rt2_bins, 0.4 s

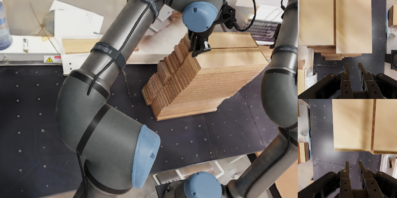R 447 -743 445, 0 5 -100, 100 6 0, 20. L 427 -317 441, 2 -26 -97, -100 -6 0, 20. Camera -100 216 1007, 47 -41 -78, -27 -91 32

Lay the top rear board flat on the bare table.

0 128 129 107 128 128 128 197 127 123 108 145 129 130 195
